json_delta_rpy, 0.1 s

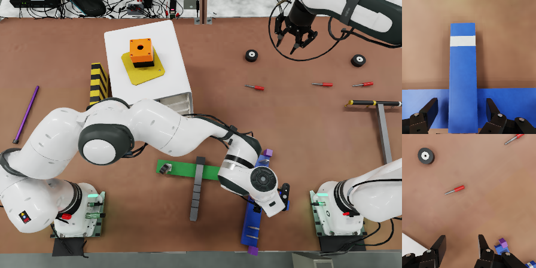R 478 -274 367, -8 7 -100, -60 -80 -1, 49. L 7 -212 38, -5 -19 -98, -96 26 -1, 70. Camera -98 20 1039, 36 0 -93, -1 -100 -1

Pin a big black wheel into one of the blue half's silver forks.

{"right": {"grip": 0.56}}
